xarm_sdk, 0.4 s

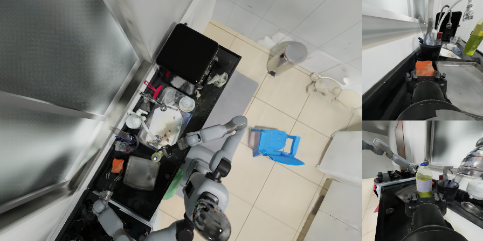R 377 -46 271, 55 79 -27, 83 -56 2, 54. L 623 217 163, 26 -84 -47, -95 -31 2, 76. Camera 310 -274 1572, 4 -7 -100, -87 -50 0
right.set_servo_cartesian([377.2, -46.4, 270.7, 175.0, -74.5, 60.7])
right.set_gripper_position(447)
left.set_servo_cartesian([622.9, 217.4, 162.6, 177.5, -61.7, -70.0])
left.set_gripper_position(635)

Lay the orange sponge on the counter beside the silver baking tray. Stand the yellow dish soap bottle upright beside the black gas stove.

right.set_servo_cartesian([385.2, -24.8, 271.4, 177.4, -75.0, 59.7])
right.set_gripper_position(115)
left.set_servo_cartesian([633.2, 223.1, 144.5, 179.5, -62.2, -70.7])
left.set_gripper_position(291)
